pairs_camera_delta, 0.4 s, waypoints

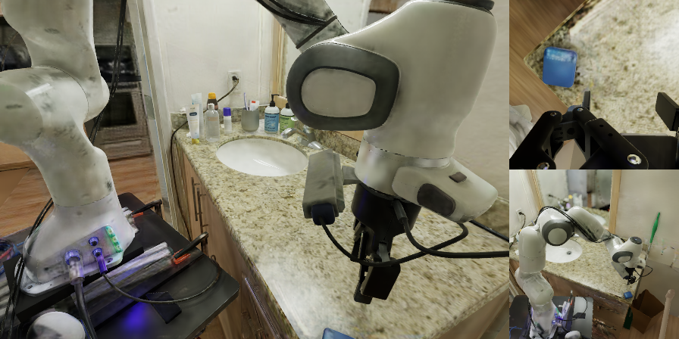R 158 163 377, -4 89 46, 26 -43 86, 71. Camera 382, 1 -90 -45

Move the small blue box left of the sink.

position x=-41 y=+37 z=-59 rotation rx=-1.1 ry=+9.3 rz=+3.0 grip=-1
